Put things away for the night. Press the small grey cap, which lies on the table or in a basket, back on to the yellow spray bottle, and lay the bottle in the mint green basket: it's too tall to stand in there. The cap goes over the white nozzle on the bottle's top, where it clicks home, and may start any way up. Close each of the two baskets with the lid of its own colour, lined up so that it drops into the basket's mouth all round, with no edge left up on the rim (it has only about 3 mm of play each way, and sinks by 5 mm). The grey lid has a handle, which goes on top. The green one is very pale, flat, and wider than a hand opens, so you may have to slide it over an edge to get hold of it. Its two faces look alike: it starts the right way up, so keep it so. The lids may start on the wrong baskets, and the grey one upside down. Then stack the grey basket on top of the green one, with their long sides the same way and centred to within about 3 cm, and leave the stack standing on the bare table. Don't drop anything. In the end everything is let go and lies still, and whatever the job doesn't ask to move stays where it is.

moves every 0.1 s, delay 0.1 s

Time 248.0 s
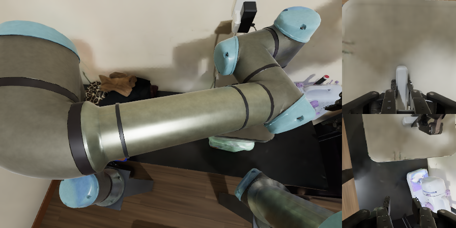C565 R601605288505598520528479594038 L560635319501600500401502513018

L500508501500501500522
L500503500500501500522
L500502500500500500522
L500501500500500500513
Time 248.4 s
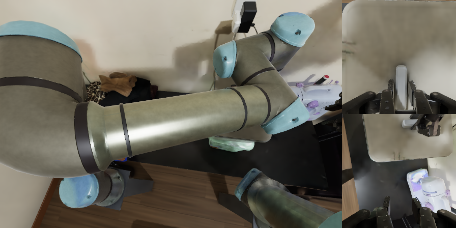C565 R601605288505598520528479594038 L560638320502600500401502514032

hold
hold
hold
hold
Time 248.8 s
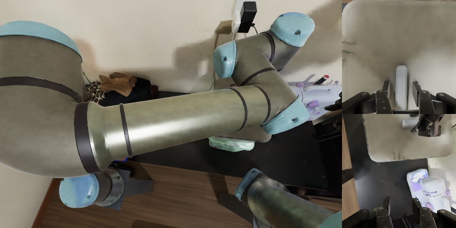C565 R601605288505598520528479594038 L560638320502600500401502514040

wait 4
L500478500
L500455500
L500437500
L500436500
L500459500
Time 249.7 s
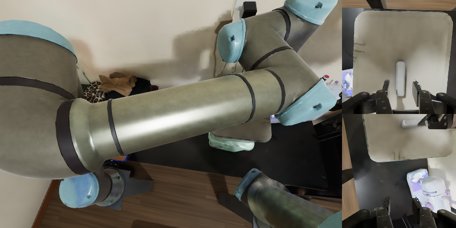C565 R601605288505598520528479594038 L560623320501600500401501514040

L500481500
hold
hold
hold
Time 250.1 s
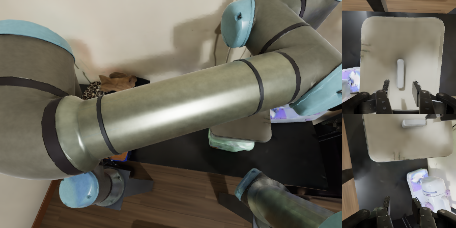C565 R601605288505598520528479594038 L560616320501600500401501514040

hold
hold
hold
hold
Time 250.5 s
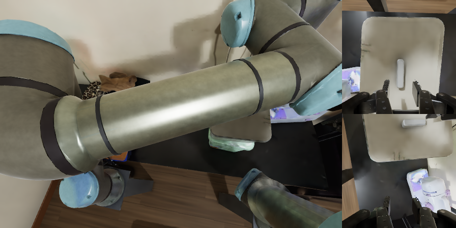C565 R601605288505598520528479594038 L560616320502600500401502514040

hold
hold
hold
hold
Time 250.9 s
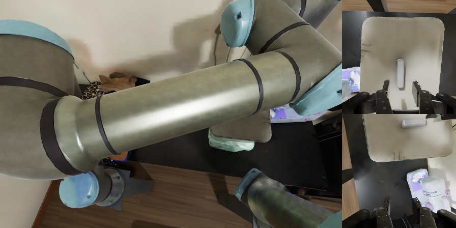C565 R601605288505598520528479594038 L560616320502600500401502514040

hold
hold
hold
hold
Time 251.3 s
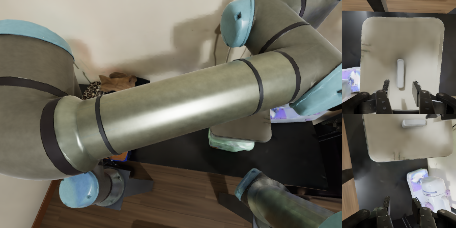C565 R601605288505598520528479594038 L560616320502600500401502514040

done
